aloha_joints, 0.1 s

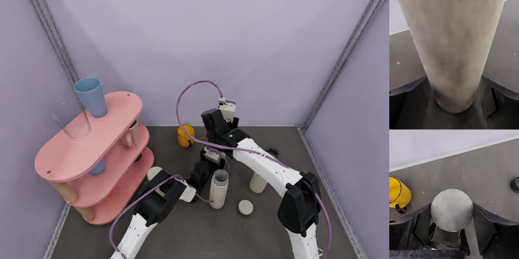R joints 36 123 116 -30 48 28, 521 -76 225, 86 -28 -42, -30 -95 2, 59. L joints -39 143 79 64 -7 1, 514 -71 48, 85 -52 -1, -52 -85 0, 63. Camera -60 60 866, 67 -2 -74, -1 -100 2
[-0.675, 2.495, 1.373, 1.114, -0.116, 0.011, 0.71, 0.624, 2.142, 2.021, -0.531, 0.829, 0.492, 0.67]

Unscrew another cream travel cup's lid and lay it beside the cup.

[-0.677, 2.494, 1.370, 1.116, -0.127, 0.010, 0.50, 0.591, 2.041, 1.852, -0.330, 0.628, 0.319, 0.50]
